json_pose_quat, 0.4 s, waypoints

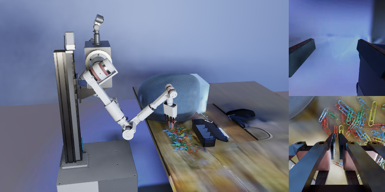R 509 -293 25, 14 25 -96, 64 -76 -10, 7. L 284 432 -336, 30 0 -95, 1 -100 0, 78. Base. Camera 24 -1959 873, 17 92 -34, 98 -18 0
{"right": {"position": [0.509, -0.293, 0.025], "rotation": [0.095, -0.932, -0.331, -0.111], "gripper": 0.007}, "left": {"position": [0.284, 0.432, -0.336], "rotation": [0.000, -0.988, -0.003, -0.153], "gripper": 0.078}, "base": [0.000, 0.000, 0.000]}

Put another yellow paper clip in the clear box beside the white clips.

{"right": {"position": [0.513, -0.296, 0.023], "rotation": [0.054, -0.930, -0.337, -0.134]}, "left": {"rotation": [0.000, -0.988, -0.003, -0.154]}}
